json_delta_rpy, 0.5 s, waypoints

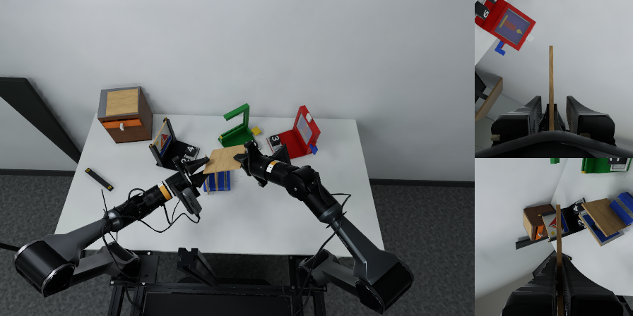R 266 -52 314, 53 66 -54, -43 -34 -84, 5. L 255 43 285, 60 -80 3, 42 35 84, 29. Camera -98 -50 1001, 47 1 -88, 3 -100 1

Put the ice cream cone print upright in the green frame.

{"right": {"position": {"x": -0.1, "y": 0.0, "z": -0.1}, "rotation": {"roll": 0.0, "pitch": 0.2, "yaw": 0.5}, "grip": 0.00}, "left": {"position": {"x": 0.1, "y": -2.6, "z": -4.1}, "rotation": {"roll": 0.4, "pitch": -0.5, "yaw": -0.2}, "grip": 0.26}}
